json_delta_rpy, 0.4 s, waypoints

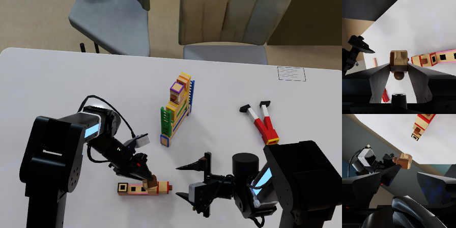R 291 -54 172, 26 91 -32, -82 4 -57, 67. L 310 41 148, -39 -65 -65, 24 61 -76, 31. Camera 6 -11 1023, 50 -2 -86, -4 -100 1

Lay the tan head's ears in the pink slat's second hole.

{"right": {"position": {"x": -2.5, "y": -13.4, "z": 18.2}, "rotation": {"roll": 0.0, "pitch": 0.3, "yaw": 0.2}, "grip": 0.82}, "left": {"position": {"x": 4.6, "y": 10.3, "z": -2.2}, "rotation": {"roll": 13.5, "pitch": 13.0, "yaw": 25.9}, "grip": 0.00}}
